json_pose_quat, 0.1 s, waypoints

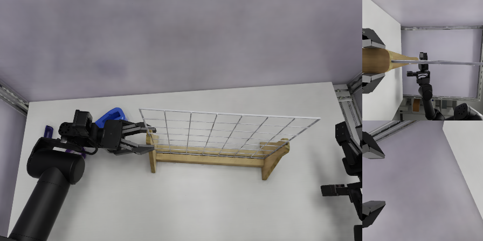R 337 -423 207, 100 -3 0, 3 92 39, 70. L 378 92 165, -17 -98 0, -98 17 0, 40. Camera 161 35 816, 37 -4 -93, -12 -99 0
{"right": {"position": [0.337, -0.423, 0.207], "rotation": [0.695, 0.151, 0.690, 0.132], "gripper": 0.070}, "left": {"position": [0.378, 0.092, 0.165], "rotation": [0.542, 0.453, -0.542, 0.456], "gripper": 0.040}}

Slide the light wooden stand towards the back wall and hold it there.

{"right": {"position": [0.336, -0.424, 0.205], "rotation": [0.694, 0.154, 0.691, 0.132]}, "left": {"position": [0.377, 0.092, 0.164], "rotation": [0.540, 0.456, -0.542, 0.455], "gripper": 0.000}}
